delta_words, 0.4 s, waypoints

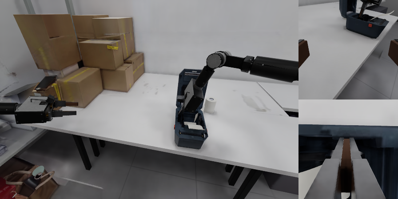R 156 427 571, -29 94 18, 19 -13 97, 0. L -313 335 482, 92 22 32, 35 -10 -93, 74. Base. Camera 534, 0 52 85, 100 0 0

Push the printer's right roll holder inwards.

R left 3 up 14 away 1 tipright 1 L right 0 tipaway 0 B500500500
